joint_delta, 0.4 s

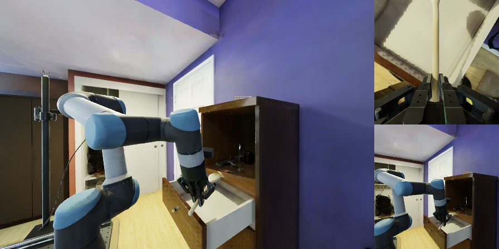R joints -243 -107 121 -103 -71 -95, 349 -214 245, 27 17 -95, 52 -85 0, 11. Camera 120 -539 497, 50 87 0, 87 -50 0

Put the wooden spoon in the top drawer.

R614611459470493375489
